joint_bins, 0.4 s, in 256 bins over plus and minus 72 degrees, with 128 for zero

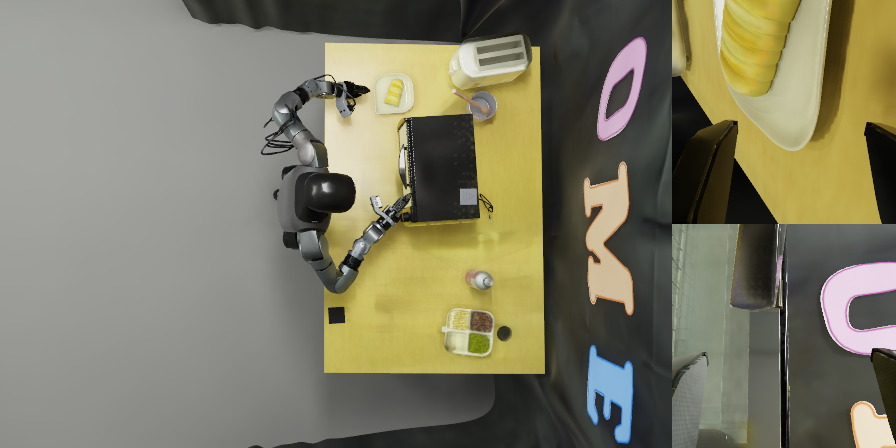R joints -40 -42 45 -28 -46 13 10, 304 29 207, 64 77 -2, 3 0 100, 59. L joints 38 51 33 13 33 -33 -2, 155 406 56, 83 11 -55, -55 -8 -83, 45. Camera 32 -99 1988, 2 2 -100, 100 4 2

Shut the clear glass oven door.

146 115 123 109 125 129 125 188 128 128 128 128 128 128 128 143
